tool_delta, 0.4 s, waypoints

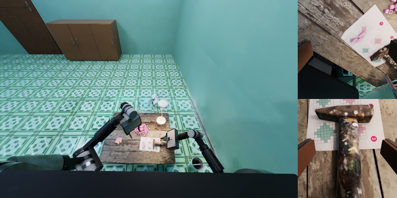R 115 887 324, -61 79 8, 13 0 99, 66. L -105 782 356, 15 97 -17, 75 0 66, 74. Base. Camera 940, 0 73 69, 100 0 0

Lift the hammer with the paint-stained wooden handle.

R486501519500500500499 L500500500500500500500
